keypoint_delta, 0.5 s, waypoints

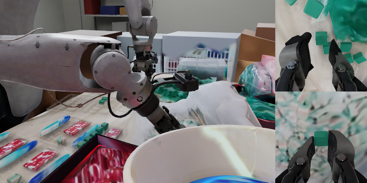R 97 298 500, 64 76 16, 23 1 -97, 18. L 23 318 952, 1 100 -1, 89 -1 -46, 23. Camera 352, 0 34 94, 100 1 0

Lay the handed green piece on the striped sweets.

R503499505502503481493503516 L500501496496501506504501501
